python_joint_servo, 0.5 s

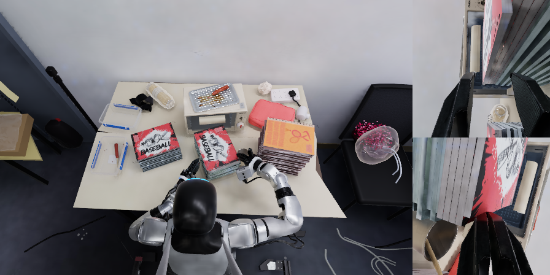R joints -34 -74 23 4 -15 -33 23, 341 -155 137, 62 64 -45, 32 32 89, 0. L joints -19 33 -41 -31 67 25 -5, 306 21 126, 87 -50 -2, -2 0 -100, 33. Camera -113 -44 1037, 51 3 -86, 4 -100 -2
right.servo_j([-0.601, -1.292, 0.400, 0.067, -0.266, -0.578, 0.395])
right.gripper.move(0.000)
left.servo_j([-0.328, 0.578, -0.716, -0.535, 1.165, 0.438, -0.090])
left.gripper.move(0.033)

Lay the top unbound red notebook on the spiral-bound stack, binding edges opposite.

right.servo_j([-0.556, -1.283, 0.394, -0.121, -0.275, -0.407, 0.416])
left.servo_j([-0.328, 0.578, -0.716, -0.537, 1.166, 0.438, -0.090])
left.gripper.move(0.032)
